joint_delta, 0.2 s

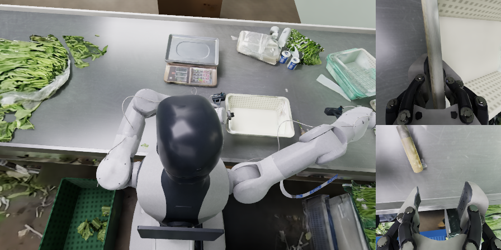R joints -117 47 43 -59 50 -46 43, 301 -736 128, 17 -11 -98, -3 -99 10, 63. L joints -11 -101 18 -83 -97 40 24, 416 -231 92, 50 -44 -74, -6 -88 48, 7. Camera -193 -9 1117, 46 0 -89, 5 -100 2

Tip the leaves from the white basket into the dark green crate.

R500500500500500500500501 L514486510515505492501493
